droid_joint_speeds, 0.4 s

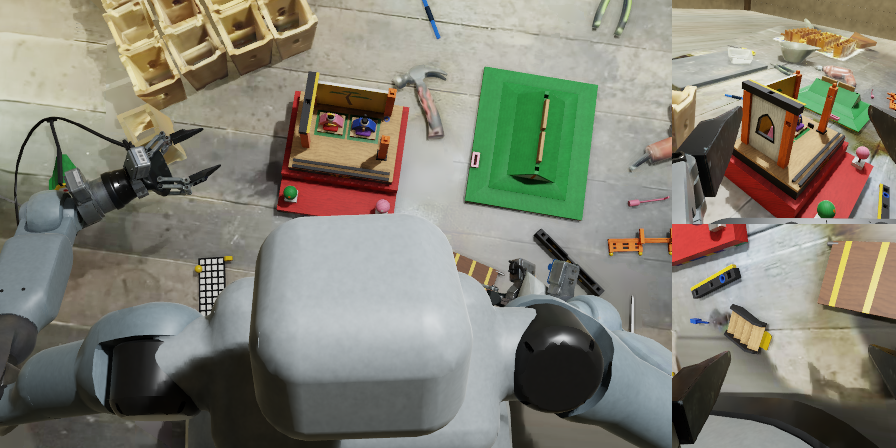R joints -124 32 26 111 84 -19 -2, 111 -243 143, 26 48 -84, -20 -82 -54, 89. L joints 72 -36 -9 -72 -57 -27 67, 370 235 296, 41 -91 -8, -89 -42 16, 79. Camera 13 18 1544, 17 -1 -99, -3 -100 0

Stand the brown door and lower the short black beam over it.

[0.11, -0.25, -0.17, -0.42, -0.92, 0.51, -0.73, 0.12, 0.00, 0.00, 0.00, 0.00, 0.00, 0.00, 0.00, 0.21]
